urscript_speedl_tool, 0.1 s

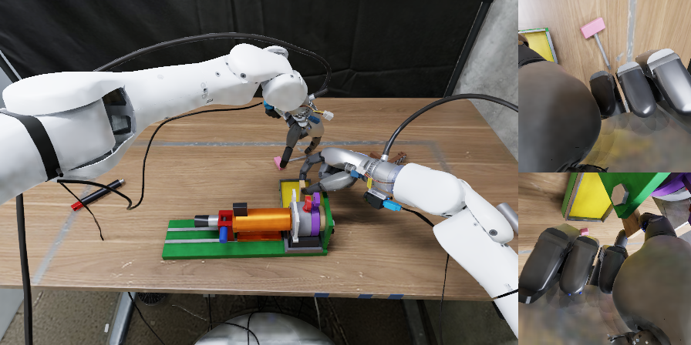R 93 527 430, -62 78 -10, -1 -13 -99, 21, tips -54 -150 226, -53 -179 225, -27 -140 130, -8 -146 121, 9 -152 116. L 70 538 547, -50 86 8, 61 28 74, 95, tips -74 119 217, -78 233 214, -28 152 127, -8 158 118, 9 162 111. Camera 642, -1 74 67, 100 2 0

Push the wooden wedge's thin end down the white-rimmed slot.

speedl(in_tool([0.006, -0.007, 0.004, 0.16, 0.06, 0.07]), a=5) # right
rq_move(223) # right
set_thumb([0.000, 0.000, 0.000]) # right
set_index([0.000, 0.000, 0.000]) # right
set_middle([0.000, 0.000, 0.000]) # right
set_ring([0.000, 0.000, 0.000]) # right
set_little([0.000, 0.000, 0.000]) # right
speedl(in_tool([0.000, 0.000, 0.000, 0.00, 0.00, 0.00]), a=5) # left
rq_move(0) # left
set_thumb([0.000, 0.000, 0.000]) # left
set_index([0.000, 0.000, 0.000]) # left
set_middle([0.000, 0.000, 0.000]) # left
set_ring([0.000, 0.000, 0.000]) # left
set_little([0.000, 0.000, 0.000]) # left
